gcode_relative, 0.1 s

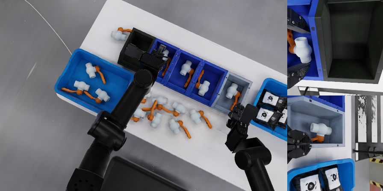R 593 -172 65, 71 1 -71, 1 -100 0, 3. L 651 260 39, 43 1 -90, 90 1 43, 78. Camera 210 125 1410, 17 8 -98, 45 -89 0

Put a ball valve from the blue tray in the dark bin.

T1 G91 G1 X0.0 Y0.0 Z0.0 A0.0 B0.0 C0.0 S0.0
T2 G91 G1 X-3.9 Y0.0 Z15.7 A0.2 B0.0 C-0.8 S78.5
